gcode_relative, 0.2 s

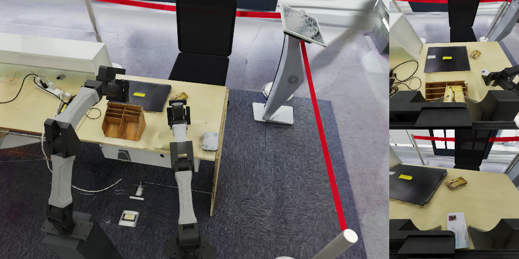R 690 -52 11, 85 21 -48, 25 -97 0, 72. L 570 194 230, 74 -4 -67, -5 -100 1, 51. Camera -300 -329 1087, 65 12 -75, 18 -98 0

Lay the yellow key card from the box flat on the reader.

T1 G91 G1 X0.0 Y1.9 Z27.2 A0.1 B-0.9 C0.0 S71.6
T2 G91 G1 X0.3 Y-0.3 Z-1.2 A-0.1 B0.2 C0.1 S45.0
